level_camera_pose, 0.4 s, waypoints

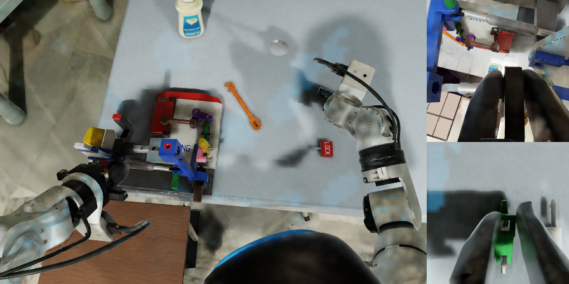R 271 648 337, 27 79 54, 89 0 -45, 21. L -156 522 156, 24 73 64, -97 22 11, 12. Camera 661, 0 94 35, 100 0 0
R568662334527579554589500455021 L461631289524573564403522511012

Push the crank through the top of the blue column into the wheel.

R568661334527580554590500456000 L461631289524572565403523511000
